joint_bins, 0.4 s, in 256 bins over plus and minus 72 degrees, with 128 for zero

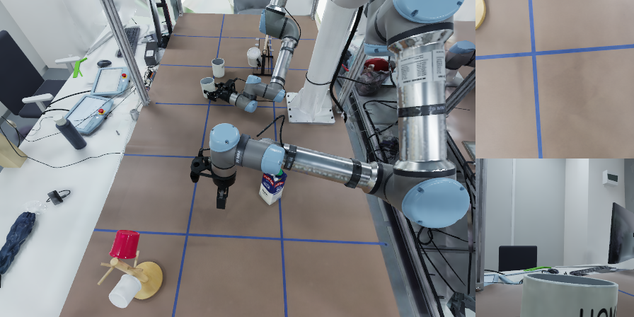R joints 17 -24 39 -122 21 147, 606 -79 76, 87 -50 0, -50 -87 0, 81. L joints -82 -81 -110 -91 -133 -10, 446 732 252, 4 3 -100, -7 -100 -4, 88. Camera 384 1125 1028, 2 -58 -81, -100 -4 0

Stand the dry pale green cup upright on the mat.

128 129 123 131 128 129 120 128 128 128 128 128 128 255
